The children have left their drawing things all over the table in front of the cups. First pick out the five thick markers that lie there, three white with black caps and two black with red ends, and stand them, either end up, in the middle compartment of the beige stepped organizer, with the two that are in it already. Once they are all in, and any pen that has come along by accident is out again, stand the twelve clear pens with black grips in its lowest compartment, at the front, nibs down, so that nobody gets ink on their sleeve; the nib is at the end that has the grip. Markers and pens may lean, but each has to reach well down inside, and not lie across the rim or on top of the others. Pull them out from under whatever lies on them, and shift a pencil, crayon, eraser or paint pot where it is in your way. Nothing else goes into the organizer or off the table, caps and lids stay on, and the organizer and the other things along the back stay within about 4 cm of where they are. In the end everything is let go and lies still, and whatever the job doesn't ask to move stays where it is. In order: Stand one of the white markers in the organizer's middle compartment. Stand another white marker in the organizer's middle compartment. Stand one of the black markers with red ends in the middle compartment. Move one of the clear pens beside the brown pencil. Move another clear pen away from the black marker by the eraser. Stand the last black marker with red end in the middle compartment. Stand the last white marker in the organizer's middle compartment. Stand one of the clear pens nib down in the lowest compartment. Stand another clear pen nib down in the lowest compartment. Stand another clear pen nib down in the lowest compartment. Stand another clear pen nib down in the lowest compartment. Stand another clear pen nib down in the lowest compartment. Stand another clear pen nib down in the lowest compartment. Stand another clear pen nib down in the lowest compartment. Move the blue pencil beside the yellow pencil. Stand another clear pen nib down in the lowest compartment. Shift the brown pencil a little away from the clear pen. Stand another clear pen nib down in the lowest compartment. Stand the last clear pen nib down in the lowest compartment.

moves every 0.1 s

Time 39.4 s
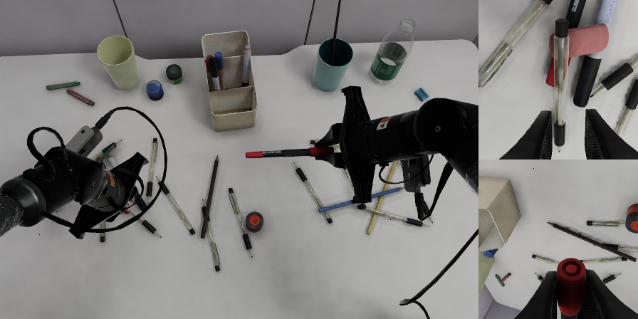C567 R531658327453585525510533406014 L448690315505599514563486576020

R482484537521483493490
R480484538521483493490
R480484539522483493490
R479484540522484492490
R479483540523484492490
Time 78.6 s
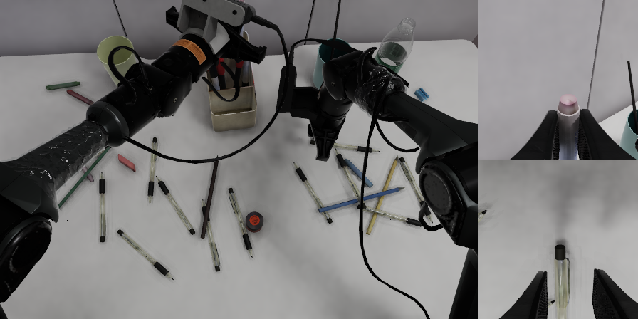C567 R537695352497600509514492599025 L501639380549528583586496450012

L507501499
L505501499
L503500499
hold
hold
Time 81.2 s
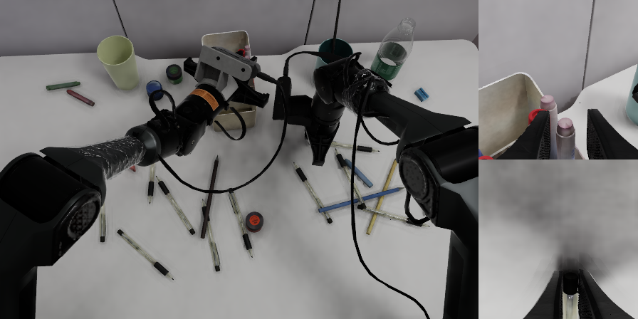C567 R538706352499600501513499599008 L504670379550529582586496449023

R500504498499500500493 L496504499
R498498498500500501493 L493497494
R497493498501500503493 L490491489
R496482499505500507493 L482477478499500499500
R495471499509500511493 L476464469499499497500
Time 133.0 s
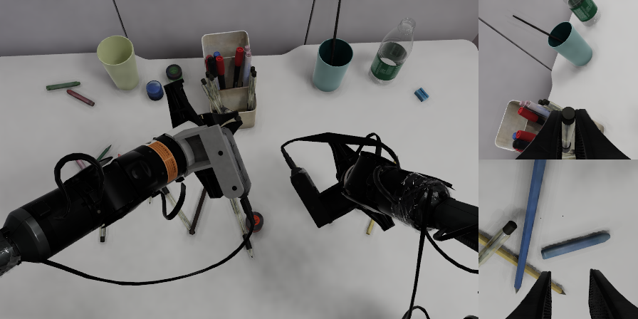C567 R551685322518593533449480584020 L499641331561546565535558427008

R516513486494521502500 L502490538494489497493
R517513485494524503500 L503490540493489497493
R516513485494525503500 L503491538493489497493
R515511487495525503500 L502493535492489497493
R513510488495525503500 L502495532492489496493
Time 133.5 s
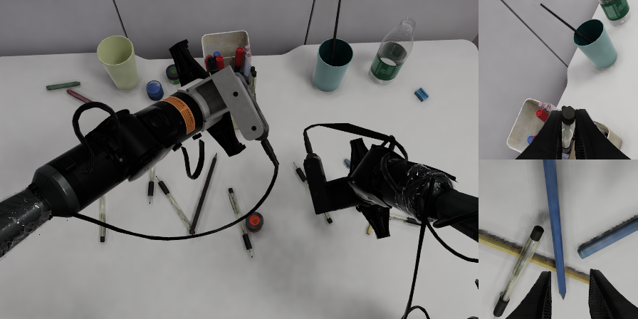C567 R557690319520596521482483597020 L501637346553548569549549428008

R512509488496525503500 L501496530491489496493
R510508490496526504500 L500497528490489496493
R509507491497526504500 L499497525489489496493
R508506492497526504500 L499498523489489495493
R506504493497517502500 L499499521489489495493
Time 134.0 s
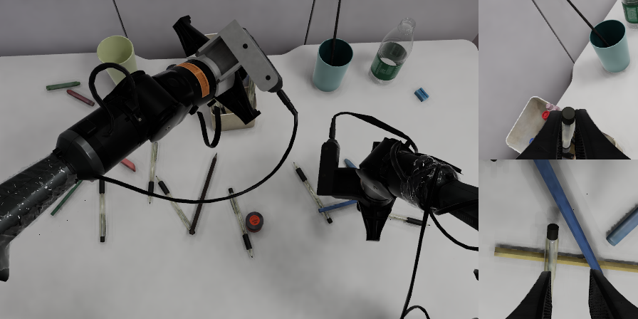C567 R559692316519597511516485598020 L503636356547554570561537430008

R504503494497509500500 L499500520489490495493
R503502495498504499500 L498500518488490495493
R503501496498502499500 L498500517488490494493
R503501496 L497500515487490494493
R503501496 L497500513488490494493
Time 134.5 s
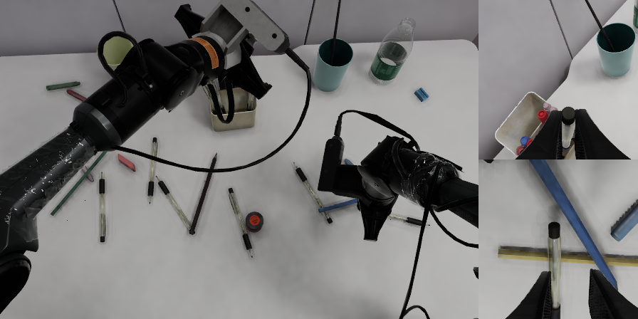C567 R560692316520598510521486597020 L504636362544560567571522433008

R502501497 L497501509491493496493
R501501498 L497501509490493496493
L497500510489492496493
L497500510487491495493
L496501509486491494493
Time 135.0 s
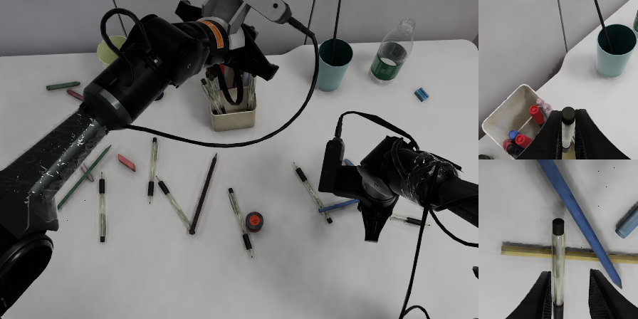C567 R560693315520598508522487597020 L504636366542567562578508438008

L496501506490493496493
L495501504494496498493
L496500503497498499493
L496499503
L496498503
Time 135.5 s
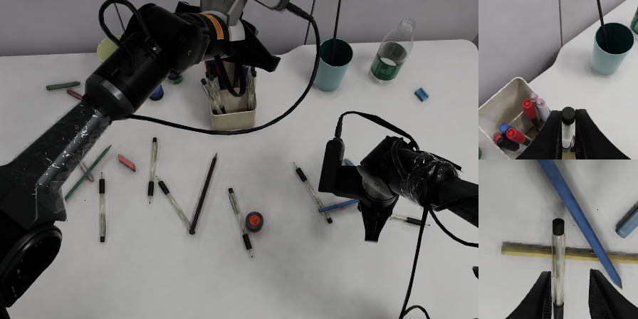C567 R560693315520598508522487597020 L504637366542569559581502441008

L496498503
L496499502
L498500501
hold
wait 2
R501509500497500499500 L500509501
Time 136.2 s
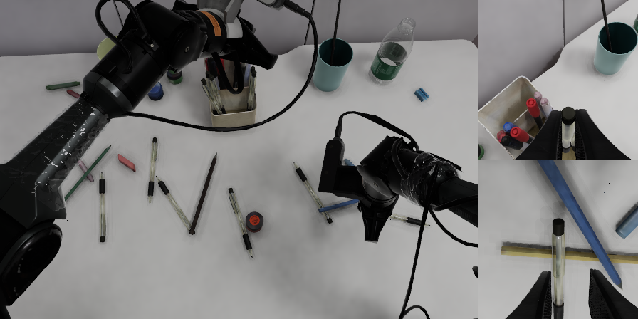C567 R560693315520598508522488597020 L503636367541570559581502442008

R503518499493500498500 L501517501
R504523499492500497500 L501531501
R505523499492500497500 L501540502
R504519500494501498500 L501543502
R503515501495501498500 L502543503
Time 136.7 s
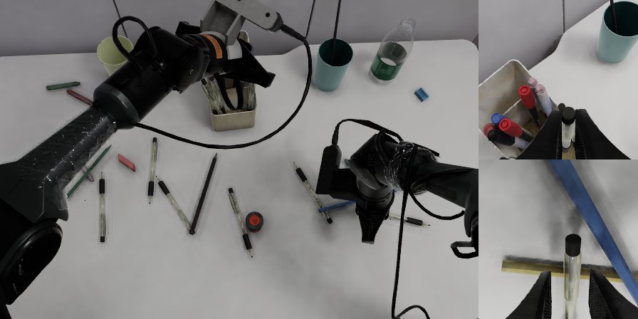C567 R562702314525597496523497597020 L503650367540570558581501442008

R502511501497500499500 L502542503
R502509501498500499500 L502541504
R501505500 L502536504501500500493
R500503502 L501532504
R500501502500500501479 L501526503
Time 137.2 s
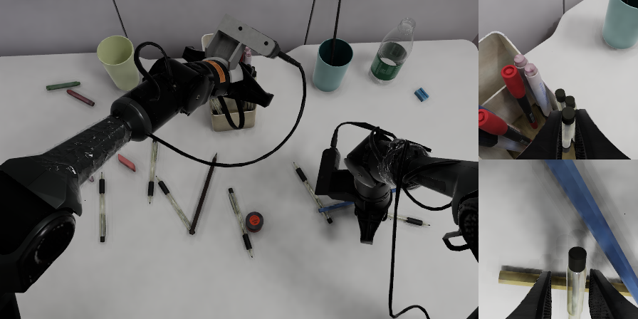C567 R563704314526596493524500597014 L504665368540571558582501442008

R500501502500499500479 L500522502
R500501502500499500492 L500518502
R500501501500499500492 L500515501
R498496501502499502492 L500513501
R497490501505500503492 L500512501
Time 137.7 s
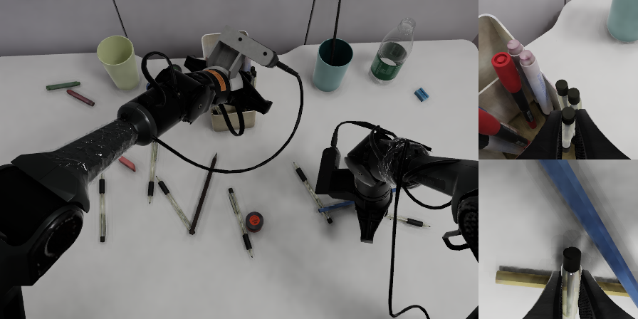C567 R563704315526596494524500597008 L504671368540570558582501442008

R496481502509500508492 L500510500501500500514
R495474501512501511492 L500507499501500501514
R496473500513501514492 L500505499501500501511
R497474500513502514492 L500504499
R498478500513502512492 L497496494
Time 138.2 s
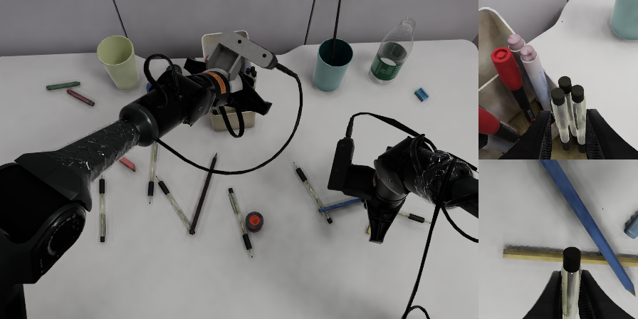C567 R562694315511599508527490596008 L503673369540570559582501443021

R499480500513502511492 L494489489502501500500
R495474504515500509492 L487476479503502500500
R490467508517499508492 L481463472505503500500
R485462512518498508492 L476467469508508506500
R482461513517498508492 L473478468510512511500
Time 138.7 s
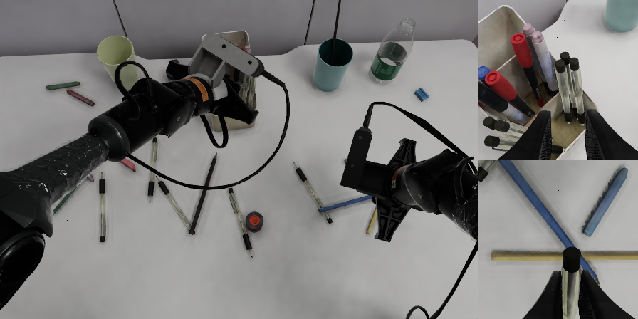C567 R560682317499596528530474592008 L497663359540569560580505440021

R485473509512498506492 L480491477508511511500
R482473512512498507492 L478499478507511512500
R479468516513497508492 L475501477507512513500
R480469516512497508492 L477501479507510512500
R477468518512497509492 L476503478507511513500
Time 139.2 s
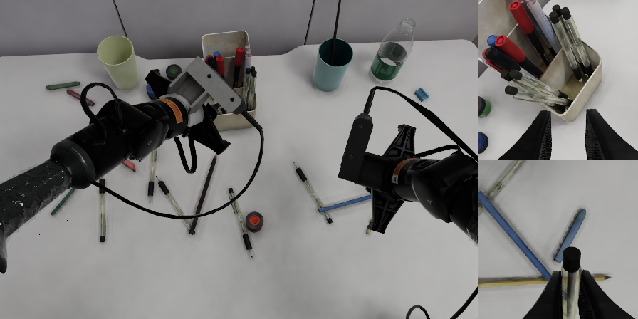C567 R554673321491592539530465589008 L488662350538571559569520431021

R474467520512497509492 L474505477507511514500
R476470518511497508492 L477505480506511513500
R474469520511498508492 L476507479506512513500
R471469521510498509492 L474509477506513514500
R474472519509498509492 L477509479505511512500
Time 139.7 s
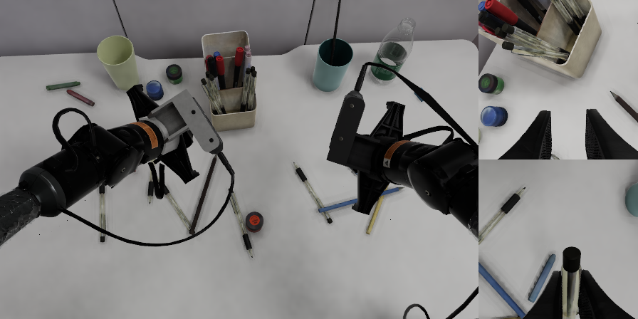C567 R544662328480584550530457585008 L478665340534575557552536422021

R472474520508498509492 L476511479504511513500
R470475522507498510492 L474512478504512514500
R472478520506498508492 L477511480504511513500
R471477521506498509492 L475514479504512514500
R468477522506498509492 L472517476503513515500
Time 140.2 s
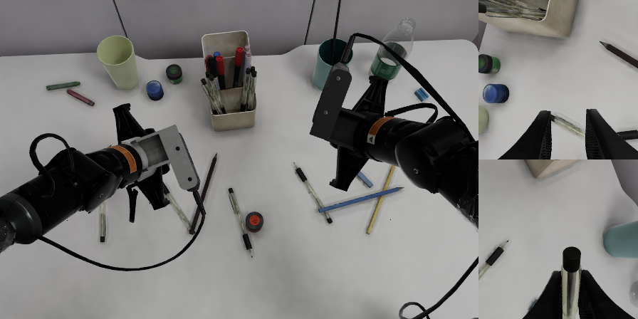C567 R534654336470579554533456583008 L469669332529578555533546417021

R471479520505498509492 L476515479503512513500
R470479521505498509492 L476516479503513514500
R467479523506498510492 L474518478502513514500
R471482519505499508492 L478515481502512512500
R470481520505499509492 L478516480502514514500
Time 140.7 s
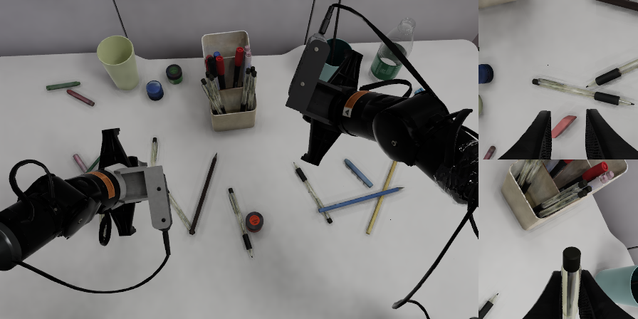C567 R522649343461573556536456582008 L459675323523582552510551414021

R468481522505500510492 L476517479502515515500
R466481524504501512492 L475520478502517517500
R467481523504501513492 L475520478502519518500
R469483521503502514492 L477519480501520517500
R471484520503502513492 L479517481501521517500
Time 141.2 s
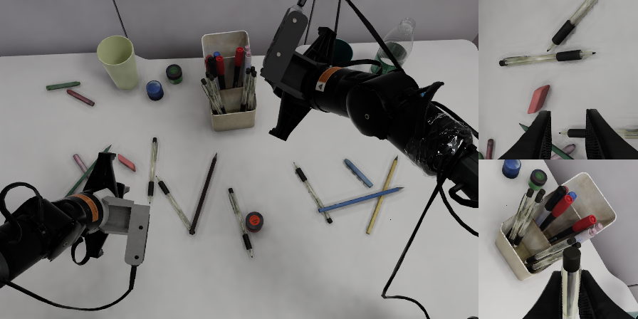C567 R511645352453566558543460581008 L450682315516587547480550416021

R473485518503502513492 L481516483501522516500
R475486517502503512492 L483516483501521515500
R477487516502503512492 L484515485501522515500
R479488515502503512492 L486514486500522515500
R481488513501504513492 L487512487500523515500
